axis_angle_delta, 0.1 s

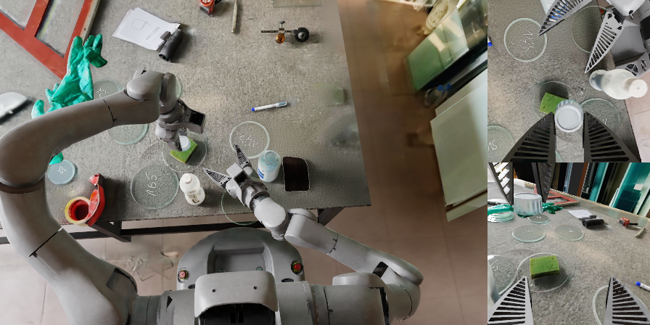R 460 39 146, 74 45 -50, 58 -80 13, 114. L 488 156 241, 0 -1 -100, -96 28 -1, 42. Camera 27 -13 1366, 32 -1 -95, -5 -100 0

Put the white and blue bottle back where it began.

right position: -6.4 -4.1 0.6; rotation: 0.23 -0.48 -0.85 10.6; gripper: 11.6
left position: -1.2 -6.4 -0.6; rotation: 0.44 0.42 -0.80 1.2; gripper: 2.8
